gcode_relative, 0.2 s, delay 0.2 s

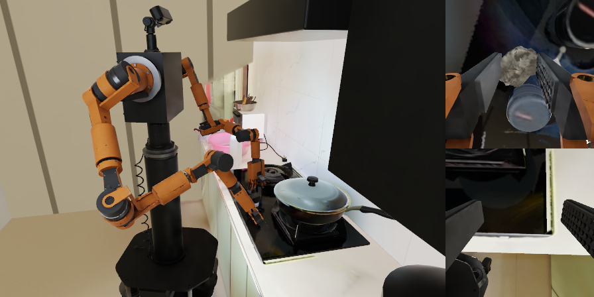R 473 -322 117, 53 18 -83, 33 -95 1, 71. L 464 32 15, 7 -7 -99, -73 -68 0, 34. Camera 414 -1153 703, -10 93 -34, 99 10 0

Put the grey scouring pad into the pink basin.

T1 G91 G1 X0.0 Y0.0 Z0.0 A0.0 B0.0 C0.0 S72.6
T2 G91 G1 X2.2 Y0.0 Z0.2 A-0.1 B-0.3 C0.2 S26.8
